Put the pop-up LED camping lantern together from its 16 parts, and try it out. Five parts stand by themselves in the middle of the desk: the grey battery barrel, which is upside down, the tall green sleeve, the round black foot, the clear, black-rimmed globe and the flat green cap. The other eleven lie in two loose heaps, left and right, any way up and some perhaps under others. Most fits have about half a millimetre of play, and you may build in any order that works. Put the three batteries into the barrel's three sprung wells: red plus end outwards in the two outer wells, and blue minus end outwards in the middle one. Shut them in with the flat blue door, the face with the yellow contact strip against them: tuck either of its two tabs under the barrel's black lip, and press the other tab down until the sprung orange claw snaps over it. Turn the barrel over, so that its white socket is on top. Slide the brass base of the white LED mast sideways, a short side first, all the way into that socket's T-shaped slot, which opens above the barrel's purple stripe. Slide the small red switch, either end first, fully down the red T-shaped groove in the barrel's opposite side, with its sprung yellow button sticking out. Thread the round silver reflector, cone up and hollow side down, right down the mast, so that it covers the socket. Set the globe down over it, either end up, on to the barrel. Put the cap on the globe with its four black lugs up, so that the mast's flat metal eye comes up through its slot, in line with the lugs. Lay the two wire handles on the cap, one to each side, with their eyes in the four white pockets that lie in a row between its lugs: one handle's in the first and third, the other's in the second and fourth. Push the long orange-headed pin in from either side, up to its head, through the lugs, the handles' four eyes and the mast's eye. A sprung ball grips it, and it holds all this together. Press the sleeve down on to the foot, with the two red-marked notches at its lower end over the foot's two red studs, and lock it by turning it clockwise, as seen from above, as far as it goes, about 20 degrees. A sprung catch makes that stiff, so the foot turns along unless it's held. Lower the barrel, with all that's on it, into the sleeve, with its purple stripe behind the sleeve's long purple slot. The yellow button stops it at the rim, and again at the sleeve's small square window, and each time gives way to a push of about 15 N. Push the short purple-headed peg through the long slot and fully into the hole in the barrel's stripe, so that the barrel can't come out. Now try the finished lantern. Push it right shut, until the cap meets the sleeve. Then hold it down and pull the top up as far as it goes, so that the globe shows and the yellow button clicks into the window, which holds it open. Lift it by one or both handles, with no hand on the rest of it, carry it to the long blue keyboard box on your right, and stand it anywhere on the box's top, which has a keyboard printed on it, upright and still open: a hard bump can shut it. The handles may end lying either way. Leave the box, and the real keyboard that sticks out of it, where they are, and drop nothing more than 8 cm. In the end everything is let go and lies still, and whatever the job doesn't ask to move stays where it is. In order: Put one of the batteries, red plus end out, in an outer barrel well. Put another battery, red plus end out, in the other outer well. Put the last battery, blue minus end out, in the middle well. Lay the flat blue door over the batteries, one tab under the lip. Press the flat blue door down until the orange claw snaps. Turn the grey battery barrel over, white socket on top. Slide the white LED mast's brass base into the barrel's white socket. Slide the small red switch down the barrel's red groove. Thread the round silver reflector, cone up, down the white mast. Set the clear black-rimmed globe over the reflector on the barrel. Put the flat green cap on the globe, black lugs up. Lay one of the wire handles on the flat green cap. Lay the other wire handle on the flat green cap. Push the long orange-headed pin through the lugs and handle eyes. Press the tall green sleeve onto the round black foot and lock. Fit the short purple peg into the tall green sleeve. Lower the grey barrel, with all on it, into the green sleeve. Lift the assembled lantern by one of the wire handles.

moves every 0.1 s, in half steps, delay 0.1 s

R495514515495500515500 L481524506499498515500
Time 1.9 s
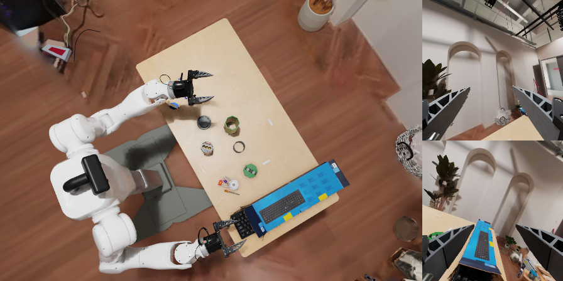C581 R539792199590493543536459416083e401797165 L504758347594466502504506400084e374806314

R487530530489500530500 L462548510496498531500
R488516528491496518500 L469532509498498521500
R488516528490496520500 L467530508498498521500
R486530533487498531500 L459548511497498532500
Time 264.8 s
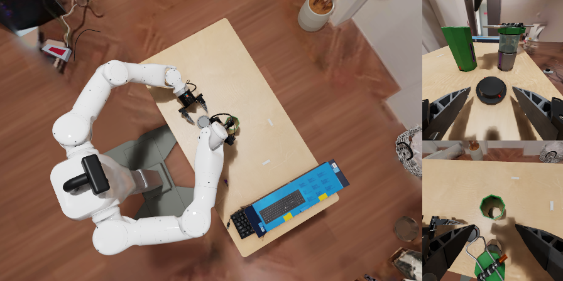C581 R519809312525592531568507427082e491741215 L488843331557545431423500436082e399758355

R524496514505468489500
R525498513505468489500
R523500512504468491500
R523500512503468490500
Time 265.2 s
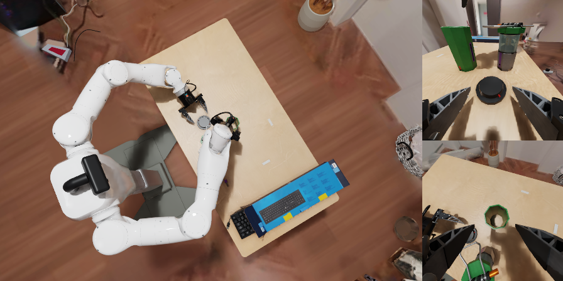C581 R523808316522588541584504447082e492740214 L488843331557545431423500436082e399758355

R518508509501480494500e499478506
R512514504502492496500e499474511
R509512504500494496500
R510514503
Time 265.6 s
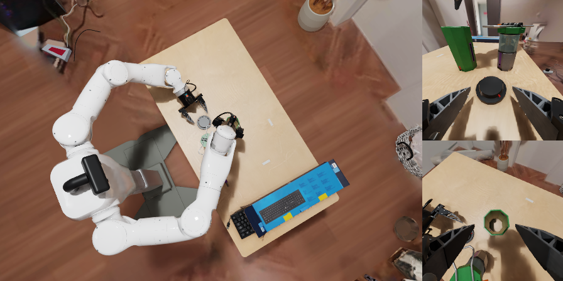C581 R525810318519587545591502458082e491738215 L488843331557545431423500436082e399758355

R508512506501496498500
R506514505501496498500
R505512503e496484512
R503506504e497482510
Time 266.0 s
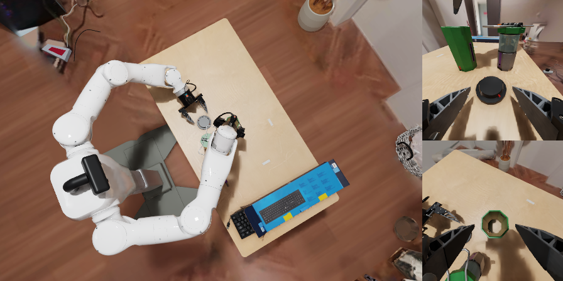C581 R526812319519587546592501461082e491738216 L488843331557545431423500436082e399758355

R506498501
hold
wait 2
R504518506 L506512492
R506534510 L512522486
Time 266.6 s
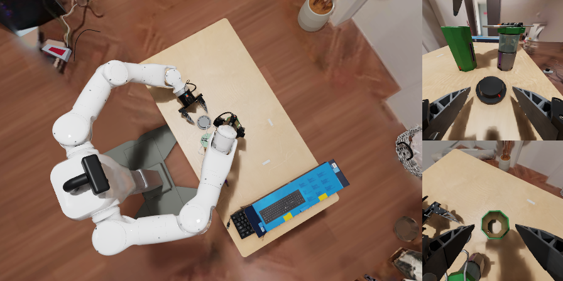C581 R527813319519587546592500461082e491737218 L488844331557545431423500437082e399759355

R502534505 L513520484
R503526504 L513514488
R504524506500502500500 L513512493
R502526505 L511510492
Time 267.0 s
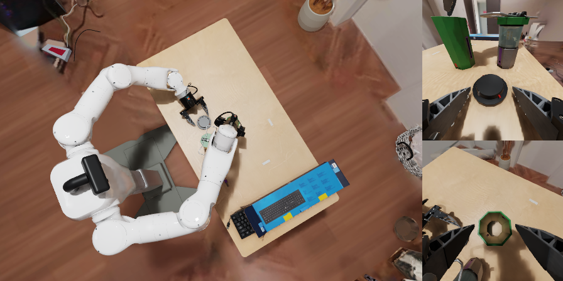C581 R527818321519586546592500461082e490739220 L490848329556545431422500437082e402761353

R503520504 L508508493
R503516504e497496510 L510506494
R503516504e497496510 L510506494
R502514501 L511506492
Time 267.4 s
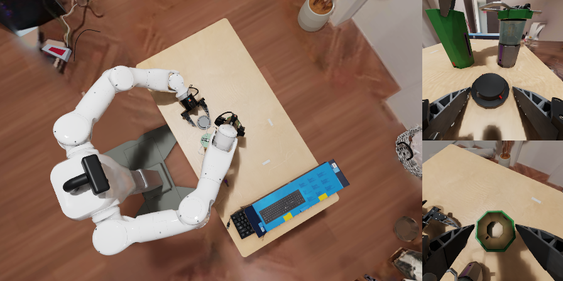C581 R528822322519587546592501460082e490741223 L491850328556545431422500437082e403763352

R504514502 L509506491
R502512501 L507502495
R500506500 L505500498
L504498500
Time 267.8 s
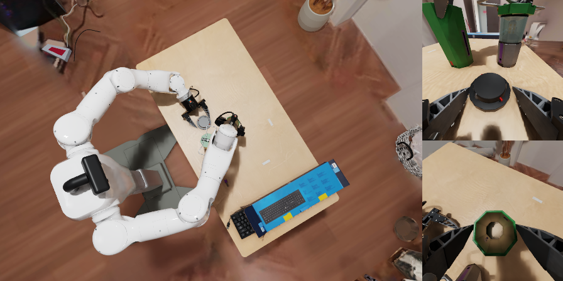C581 R528824322520587546592500460082e489741224 L491851326556545431422500437082e404764351

L505496498
L505496498
L504498500
L503498499
hold
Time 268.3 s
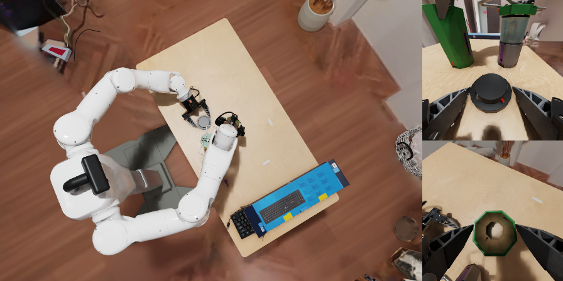C581 R528824322520587546592500460082e489741224 L492851326557545431423500437082e404765351

hold
hold
R500500500501500498472 L501500503500500500480
R500500500501500498472 L501500503500500500480
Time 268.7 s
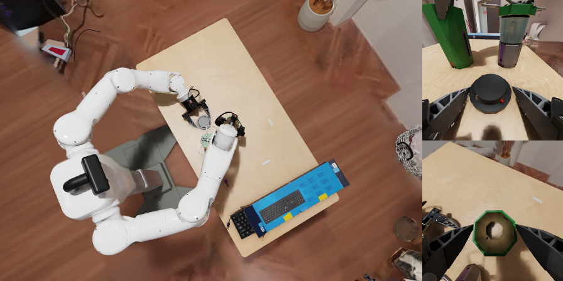C581 R528824322520587546592500460077e489741224 L492851326557545431423500437080e404765351

R498502499500500500482 L500500500500500500487
R501502498500502500487 L499500497500500500486
R501502498500500500487 L499500497500500500486
R501500498500500500487
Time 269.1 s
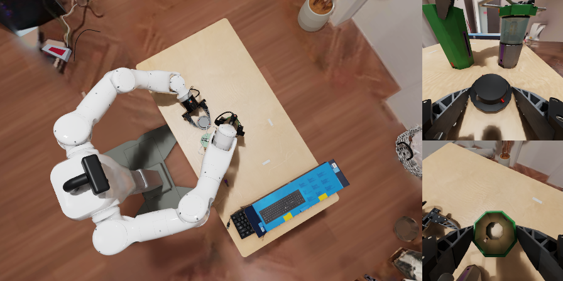C581 R528824323520586546592500460068e489741224 L492851326557545431423500437077e404765351

hold
hold
hold
hold
